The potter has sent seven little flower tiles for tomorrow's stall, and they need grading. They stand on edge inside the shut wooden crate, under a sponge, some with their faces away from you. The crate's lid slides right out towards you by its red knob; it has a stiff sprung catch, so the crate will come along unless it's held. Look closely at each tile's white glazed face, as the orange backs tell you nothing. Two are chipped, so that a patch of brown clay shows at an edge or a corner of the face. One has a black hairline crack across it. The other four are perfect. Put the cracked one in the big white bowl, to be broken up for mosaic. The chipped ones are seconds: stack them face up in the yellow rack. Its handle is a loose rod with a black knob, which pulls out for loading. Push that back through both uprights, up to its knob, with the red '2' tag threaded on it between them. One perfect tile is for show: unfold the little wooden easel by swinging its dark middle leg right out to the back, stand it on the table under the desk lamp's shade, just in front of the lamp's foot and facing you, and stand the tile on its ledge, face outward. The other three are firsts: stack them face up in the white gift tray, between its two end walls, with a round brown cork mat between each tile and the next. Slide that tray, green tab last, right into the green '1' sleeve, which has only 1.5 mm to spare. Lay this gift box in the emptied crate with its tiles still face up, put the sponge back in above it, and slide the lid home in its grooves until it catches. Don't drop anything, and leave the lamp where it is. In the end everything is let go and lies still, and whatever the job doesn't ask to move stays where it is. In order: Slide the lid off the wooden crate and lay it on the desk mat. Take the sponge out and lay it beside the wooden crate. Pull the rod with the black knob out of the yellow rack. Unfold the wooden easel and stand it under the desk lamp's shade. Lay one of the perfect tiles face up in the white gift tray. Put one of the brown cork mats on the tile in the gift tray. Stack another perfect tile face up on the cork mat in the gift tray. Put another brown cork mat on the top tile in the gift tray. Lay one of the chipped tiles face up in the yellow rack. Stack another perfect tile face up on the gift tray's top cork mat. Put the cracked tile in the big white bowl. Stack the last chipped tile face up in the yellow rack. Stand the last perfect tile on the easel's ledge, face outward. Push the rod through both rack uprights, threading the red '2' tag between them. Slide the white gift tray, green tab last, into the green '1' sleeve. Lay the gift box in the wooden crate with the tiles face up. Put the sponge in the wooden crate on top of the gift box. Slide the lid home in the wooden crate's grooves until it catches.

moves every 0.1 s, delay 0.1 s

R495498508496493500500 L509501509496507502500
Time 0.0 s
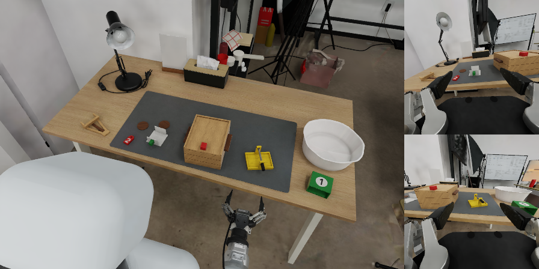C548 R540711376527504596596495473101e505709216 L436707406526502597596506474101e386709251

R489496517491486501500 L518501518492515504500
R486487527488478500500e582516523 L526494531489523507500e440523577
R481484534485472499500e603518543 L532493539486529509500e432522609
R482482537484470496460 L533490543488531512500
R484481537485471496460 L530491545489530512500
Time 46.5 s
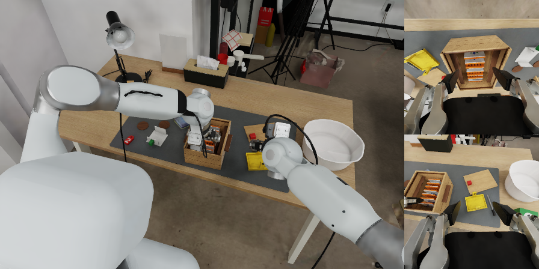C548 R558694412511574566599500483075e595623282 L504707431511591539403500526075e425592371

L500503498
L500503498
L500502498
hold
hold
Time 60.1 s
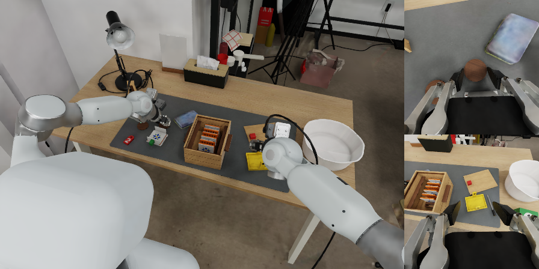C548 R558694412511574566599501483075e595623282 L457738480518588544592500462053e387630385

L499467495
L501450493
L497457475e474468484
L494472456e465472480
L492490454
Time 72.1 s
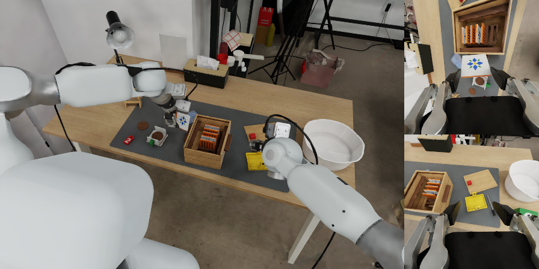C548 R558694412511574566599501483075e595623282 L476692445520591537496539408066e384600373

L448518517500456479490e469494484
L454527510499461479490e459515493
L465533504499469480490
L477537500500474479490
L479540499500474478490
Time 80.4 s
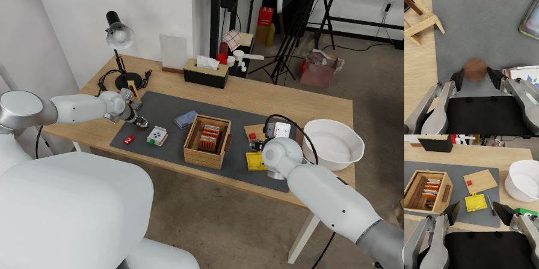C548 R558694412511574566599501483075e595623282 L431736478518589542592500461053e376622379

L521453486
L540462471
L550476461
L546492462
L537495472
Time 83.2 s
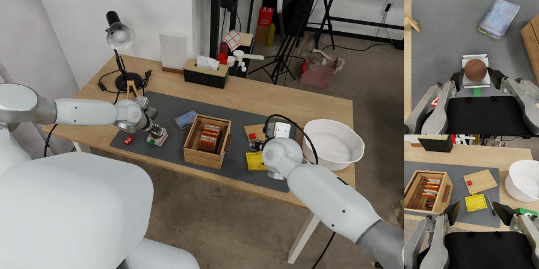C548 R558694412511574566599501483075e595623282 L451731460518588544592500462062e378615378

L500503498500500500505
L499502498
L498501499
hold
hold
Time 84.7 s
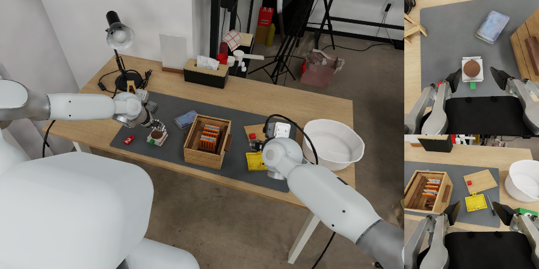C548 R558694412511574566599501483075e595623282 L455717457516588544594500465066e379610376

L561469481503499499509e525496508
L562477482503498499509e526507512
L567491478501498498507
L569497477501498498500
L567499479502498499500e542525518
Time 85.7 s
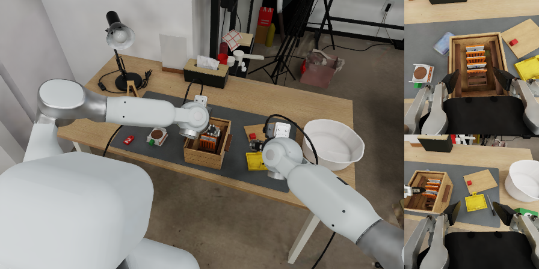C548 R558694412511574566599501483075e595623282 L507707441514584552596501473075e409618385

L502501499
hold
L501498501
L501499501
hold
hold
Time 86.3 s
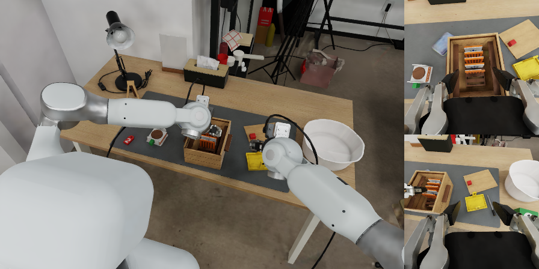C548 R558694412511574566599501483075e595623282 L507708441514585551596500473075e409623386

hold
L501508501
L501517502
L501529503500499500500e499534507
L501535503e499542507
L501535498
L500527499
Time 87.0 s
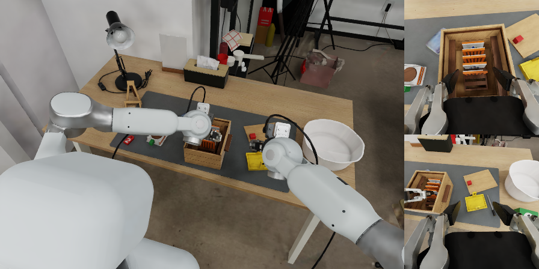C548 R558694412511574566599501483075e595623282 L508720442514584552596500473075e410633388

L500517500
L500514499e498518501
L500507499500500500460e498514501
L500505498499500499460
L500500500499500500460
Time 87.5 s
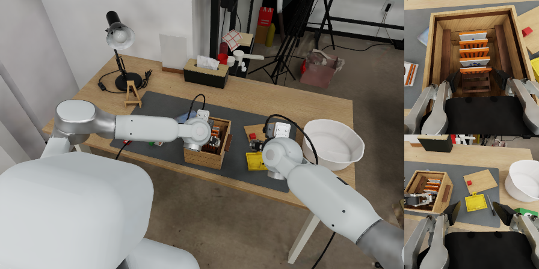C548 R558694412511574566599501483075e595623282 L508725442514584552596500473066e410639389

L500500499500500500460
L500500499500500500460
hold
hold
hold
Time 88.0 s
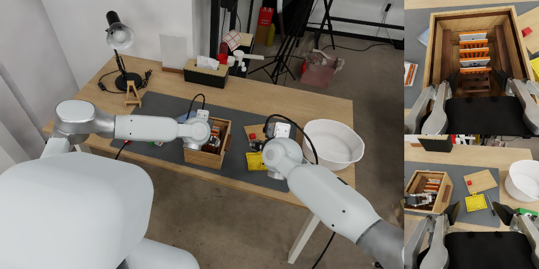C548 R558694412511574566599501483075e595623282 L508725442514585551596500473066e409638389

hold
L500495500
L501490500
L501481502
L502475502
L502468503e495496500
L501464503e494497500
Re498492501 L501454503502500498490
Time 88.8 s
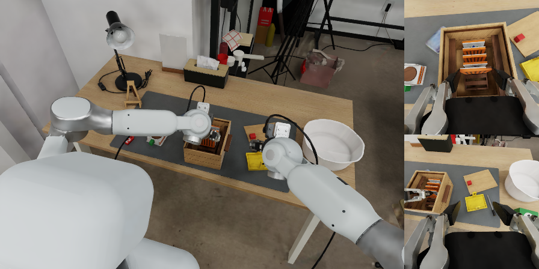C548 R558694412511574566599501483075e594622283 L508714443514585551596501473066e407635388

Re498491501 L500446502503500498490
R489494506500501501500 L494451505514501497490
R476488513500501503500 L486465507524502495490
R459478524501500505508 L478485501530504495490
R452474530501500507508 L476491499534505494490
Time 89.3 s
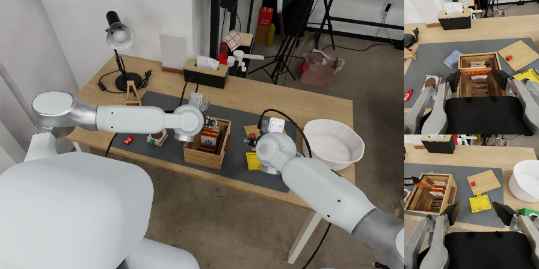C548 R549690416508575565598505482077e591617290 L502692447520563575596502473066e399632387

R447471533501500507506 L479497495534505495490
R449471533501501507500e481492542 L480501494533504496490e489527500
R449471533500501507500e481498543 L488498494534503496490e503534503
R448472533500501508500 L491500494533501496490
R460476527501501506500 L505498492533501497490
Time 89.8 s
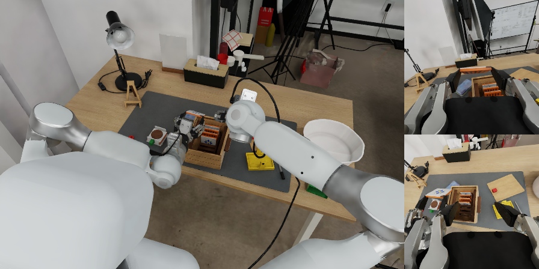C548 R521676432498576565597518482083e583613309 L495685446529501596595511472066e394647386

R473482520501501504500e487504524 L513495493533501497490e501595487
R489492511e496511514 L526498491528498497490
R495498504 L537497490524496498490
L539494490518498499490
R502499501 L529496495512497500490e529535485
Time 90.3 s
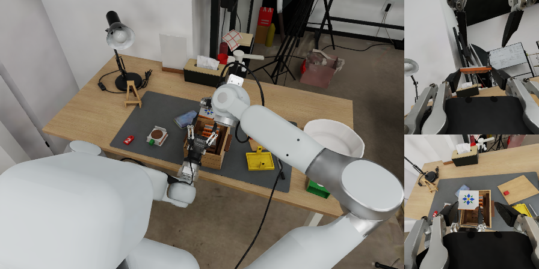C548 R514672437495575565596522481083e579614318 L512679439529452583595521479066e404678380

R502499501e501507502 L514498500506498500490e514521490
R502499501e501507502 L503502502
L498500503
hold
hold
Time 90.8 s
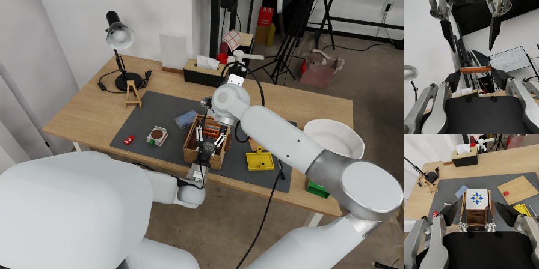C548 R514672437496575566596522481083e579616318 L515679439528449582596522481066e409684378

hold
hold
hold
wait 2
R501508506
R501517512
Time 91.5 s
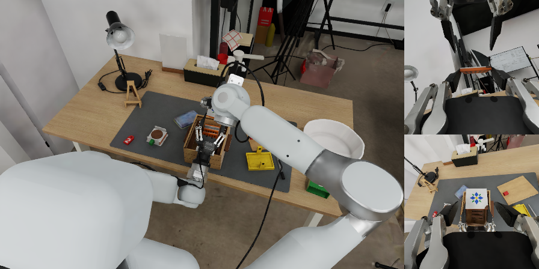C548 R515672438496575566596522481083e579617319 L515679440528449582596522481066e409684378

R500524516
R500526518e496522516
R500520514e497522513
R499514508
R499505504500500500460
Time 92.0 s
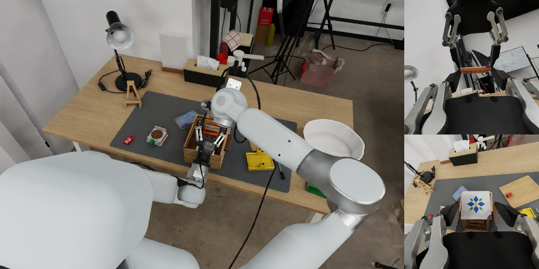C548 R515682445496575566596522481083e577623324 L515679440528449582596522481066e409684378

R499501501500500500460
R498500500500500500460
R499500500500500500460
R499500500500500500460
R499500500500500500460
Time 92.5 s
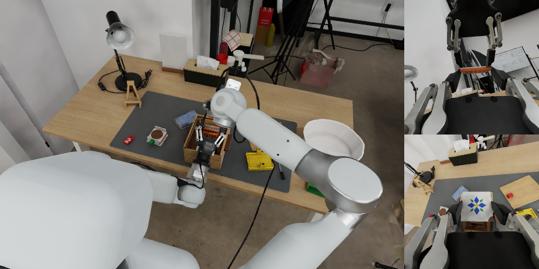C548 R515682445496575566596522481066e577624325 L515679440528449582596522481066e409684378

hold
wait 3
L500500500500500500517
L500500500500500500517
L500500499500500500515
L500500500500500500506
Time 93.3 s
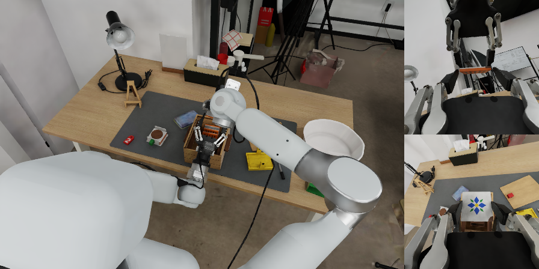C548 R514682445496575566596522481066e577623324 L514679440528449582596522481081e409685378

hold
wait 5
R502495493 L497505491
R504489487 L495510483
R516504482502497497490 L495514483499500511500e474516489
R526522480504494495490 L494514489499500521500e459510490
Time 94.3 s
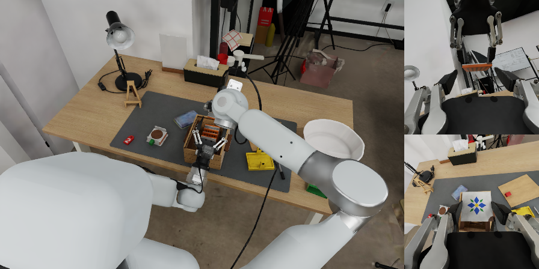C548 R517680442496574567596521483066e581625319 L515682434532451581594528480082e404684377

R536542474503494494490e528529464 L490508498500500528500
R537548473502493493490e526531462 L495503500500502532500
R536548473502493493490 L497497503501502534500e455465507
R537546473503493493490 L498495503502503536500e460461505
R537548472503493493490 L497495504503503536500
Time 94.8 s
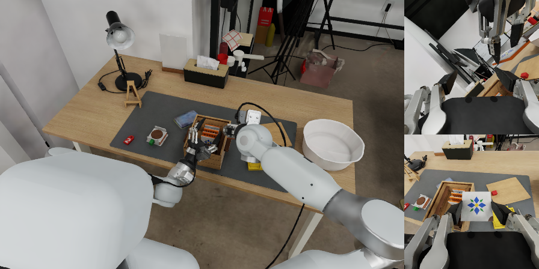C548 R537700430497569572600508496066e592635302 L513687435556478580561576479082e385674378

R538548473503494494490 L496492505505503535500
R529538479502495495490 L498493504506504535493
R522528484501497496490 L497494506506505536493
R509512493 L497493507507505536495
R502506497 L496492508508506535500
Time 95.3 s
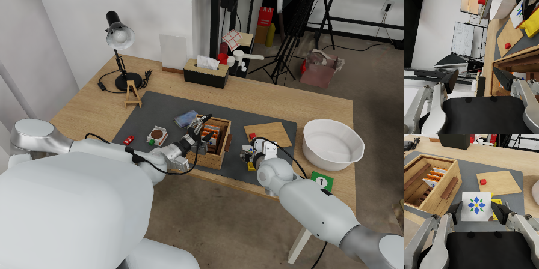C548 R551717421498567574600500503066e596640288 L511688438566513574500599483076e378644381

R498500500 L497494507508507535500
L497495509509507536500
L497497510508509536500
L496500511507509535500
L495504514506509535500
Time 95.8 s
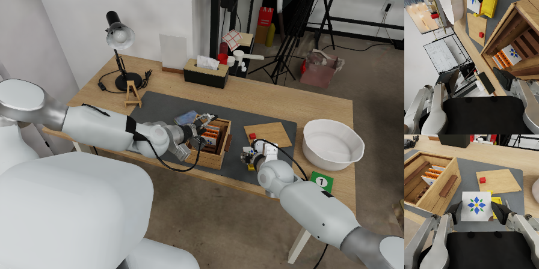C548 R551717421498567575600500503066e596641287 L510690440558546567439579499076e390609378

L496509512504510535500
L495514514502511535500
L496519515500512534500
L496523516499511534500e545502502
L496526515498511534500e545517508
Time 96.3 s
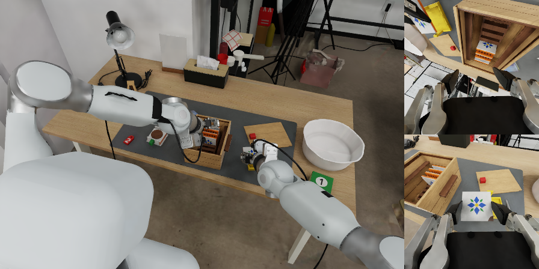C548 R550717421498567575600500503066e596641287 L507700443531576557405526518076e413593373

L502523509497509525500
L503516508498506517500
L500507507500502508500e508515507
L499503505e496512508
hold
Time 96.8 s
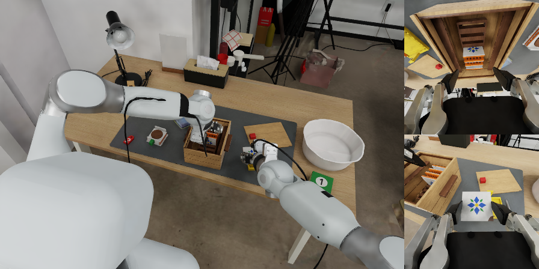C548 R550717421498567575600500503066e596641287 L507708446514584552404500527076e426599376

hold
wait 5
R508502506502500501490 L501508502
R516504512505500501490 L501516504
R530510519507501500490 L501528504e496530515
R537515521508501500490 L501534505499501501500e494538518
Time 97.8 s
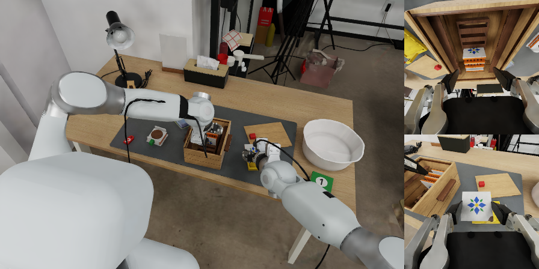C548 R555717426496561580600500505066e596642288 L507712448514583554404499527076e425604378

R529521513505502500490 L502534500
R516525504 L502526499
R504519495497500500490 L502517500e495522508
R503511490494500500490e501503495 L500514499e492523509
R503509493489500500490e499500503 L501508498499500499460
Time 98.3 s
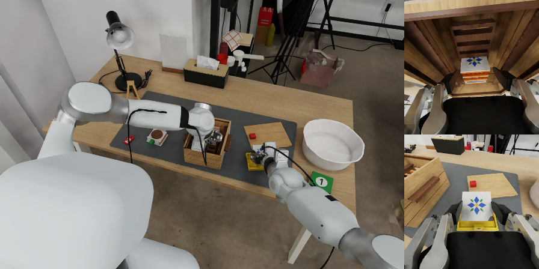C548 R563725428497560580600500503066e596644290 L508724449514584552404500527076e423616384

R500509499486500500490 L501503498500500500460
R501509504487500499490 L501500499500500500460
R503508505488501499490 L501500499500500500460e493512504
R504513503492501500490 L501500499500500500460e491515505
R504513504
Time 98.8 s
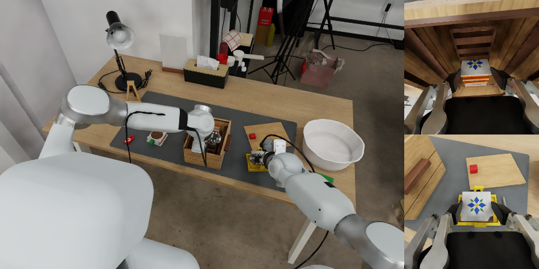C548 R562731428497576565600500504066e594644296 L508725449514584552404500527066e421621385

R503518500
R502521498
R501514498 Le494510503
R502507498 Le494510503
R501502500500500500514
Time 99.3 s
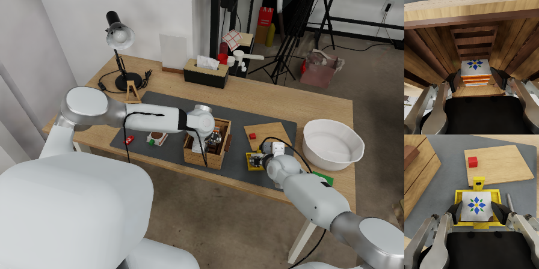C548 R562737428497576565600501503066e593645298 L508725448515584552404500527066e420623386

R502502500500500500513
R501502499500500500512
R501502498
R501502498
hold
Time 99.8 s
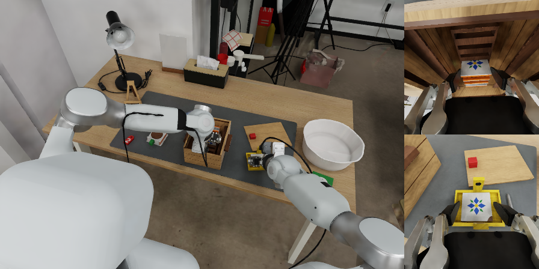C548 R563737428497576565600501503078e593645298 L508725448515584552404500527066e419624386

hold
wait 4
R500493499 L500495500
R500486497 L500490501
R500475495 L501481502
R499467495 L502475502e492498500
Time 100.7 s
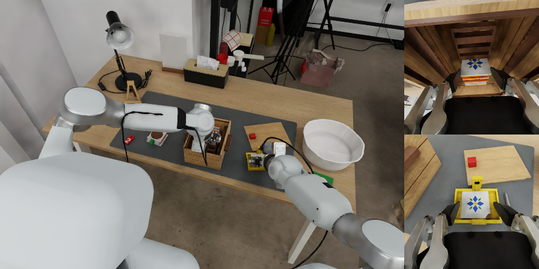C548 R563734426498576565600500503078e594644296 L508722448514584552404500527066e418623386

R498470497 L502469502e490498500
R498477498 L502469501
R499489499 L502458501
R500494501 L501446503500499499490
R499497501e499490503 L495451505498490494490e488491498
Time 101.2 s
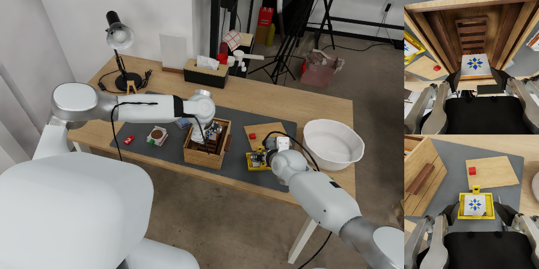C548 R563726425497576565600500503078e595641293 L508705448514585551404500527066e414620386

R499497501e499488504 L489464505495482491490e486499500
R494490504500494494500 L483480503491475488490
R490484506499488489500 L481486503490472486490
R482472509499480482500 L477488504490470486490
R480466511499476477500 L476490504490469486490
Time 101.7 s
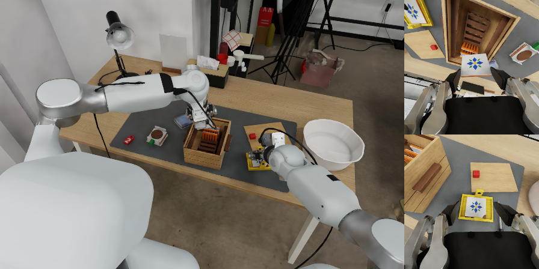C548 R559720426499577564597485520078e593634297 L498694449510589544404520482066e407618385

R477464513499474476500e485457523 L477491503491470485490
R477466512499473476500e481450524 L476493503492470485490
R481471511498474475500 L475495503493469485490e475498496
R483475512498474475500 L476496501493469485490e474497495
R481481512498474476500 L472495504495470486490
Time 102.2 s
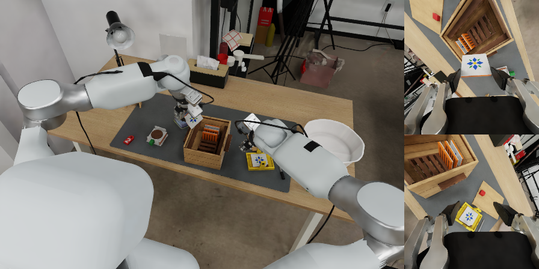C548 R546705432502579562561450562078e584616309 L486691450512592536437536431066e396618384

R481484512498474476500e462450525 L472495504496470486490
R480490512497474476500e456451527 L474499501497469485490
R484491513496474475500 L475502500497469485490
R485495513496474476500 L460502508499464486490e503408457
R483496513497473476500 L447505514499457484490e500423458
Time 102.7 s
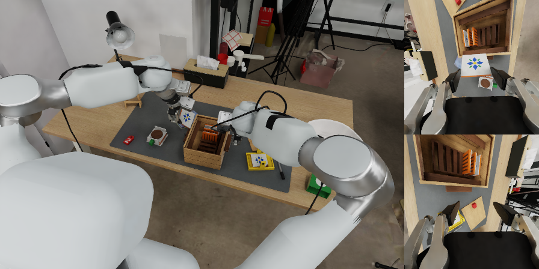C548 R533701439505581559501441581078e565598322 L481691448521591535481539410066e386609378

R484500512496473476500 L441512515499453481490e487450466
R484501512495474476500 L440518514499452480490e472478476
R486501513496474476500 L442527510498454478490e459504485
R487501513496473477500e474500517 L450535504498460478490e455519492
R489503512495474477500e481507516 L464541498499468479490
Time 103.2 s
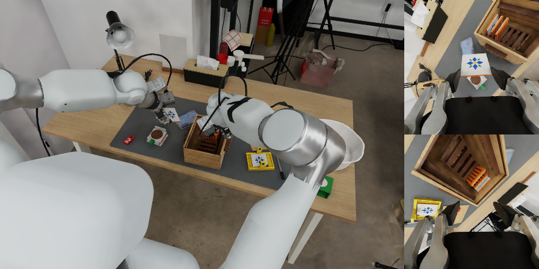C548 R521703445509582557439460568078e546593334 L461699455524584549554530422066e376600369

R484506512494474478500 L474543496500473479490
R481507511494473478500 L477544496500474479490
R487506512494473477500e480511516 L477543496500474479490
R495504509496480482500e494515512 L483535495500480484490
R494503507497487489500 L487527495500486489490
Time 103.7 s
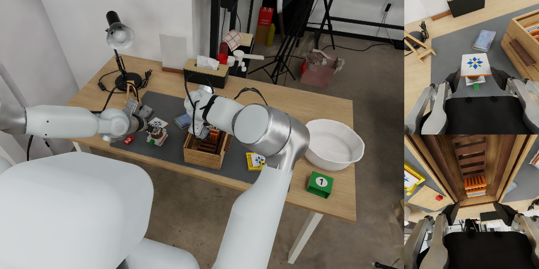C548 R510708451513583554406494532078e536598342 L450718455527573563590505456066e362615369

R501499503498493493500 L496512498500493494490
R506497502500499496500e501501500 L498506498499498498490
R511496501e505501499
R508497500
R508496500
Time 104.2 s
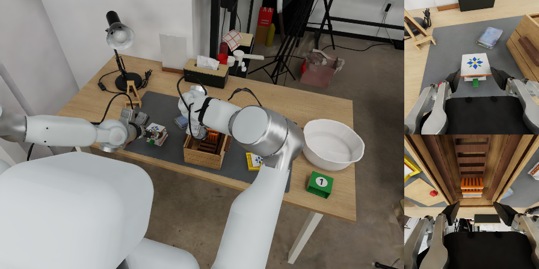C548 R508709452514583554404499527078e536601344 L449721454527572564592500461066e359619369

R509496500
R506497499
R504498500
R503499499
hold
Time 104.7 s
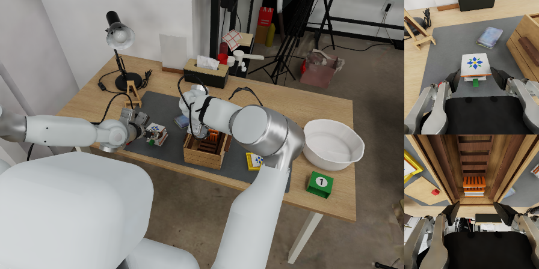C548 R510708452515583554404500527078e536601344 L449721454527572564592500461066e360619369

hold
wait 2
R501509501 L500506500499499501490
R501518501 L500513500497499501490
R502531501e516531510 L501518500
R501537501499499501500e520539511 L500519501
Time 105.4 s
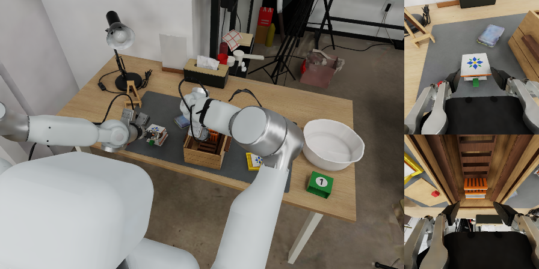C548 R511713452517582554404502527078e537604345 L449725455526573563593499463066e361621370

R497537500499500503500 L502514504502501500490
R496528501 L503509507505501499490
R498518501e509524505 L502508504509500497490
R500514500e512524503 L500510498512500495490
R497508500499500501460 L498515492512500495490e492525500
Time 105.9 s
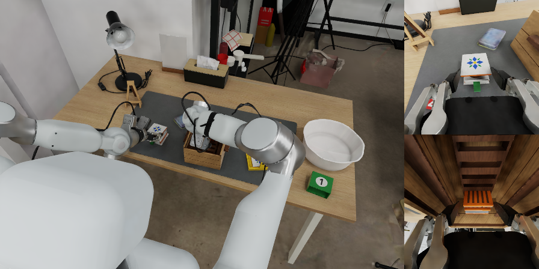C548 R512726452515583554404500527078e543616348 L450727459530562573593500462066e362625372

R496503501500500501460 L497517491510500496490e494526501
R499500502500500500460e505508500 L499512493505500498490
R500500501500500500460e505508500 L500506496
R499500501500500500460 L501501498500501500514
R499500501500500500460 L501501498500501500513
